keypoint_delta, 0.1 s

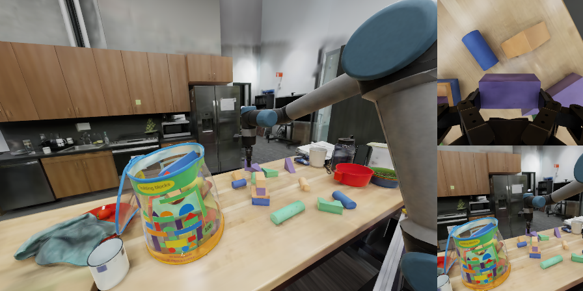R 150 310 725, 0 100 0, 22 0 98, 70. Camera 431, -2 27 96, 100 7 0

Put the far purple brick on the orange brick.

R510438414509500538490500462
